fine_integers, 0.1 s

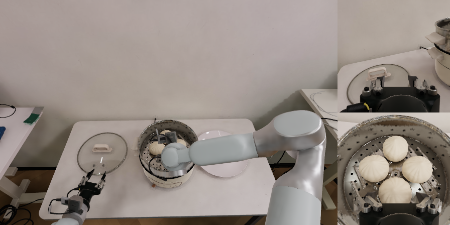R 497 -44 176, 49 6 -87, 12 -99 0, 89. L 439 280 156, 93 -8 -37, -14 -98 -14, 53. Camera 13 -37 1001, 68 0 -73, -1 -100 0
49733,-4429,17556,-30036,-1847,-7938,8873,43853,27999,15554,-25500,3071,-17486,5286

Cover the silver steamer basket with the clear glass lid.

49805,-4511,21092,-29974,-1864,-8033,8978,45856,29227,15655,-25914,4983,-16675,5156
